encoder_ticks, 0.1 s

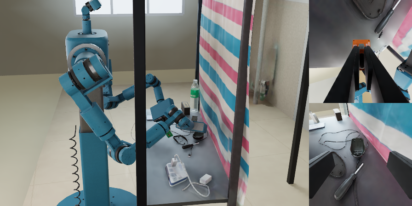R joints 121 -91 63 85 47 -60 145, 541 -98 122, 41 78 -47, 88 -47 -1, 72. L joints -93 -112 117 -110 -22 92 -84, 409 17 82, 11 -75 -65, 75 -36 55, 6. Camera 87 -1768 890, 13 93 -34, 99 -14 0
3424,1013,2770,3020,2586,1362,3701,72,995,772,3382,795,1803,3098,1096,6

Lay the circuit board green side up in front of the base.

3424,1013,2770,3020,2586,1362,3701,72,1024,738,3352,798,1812,3102,878,3
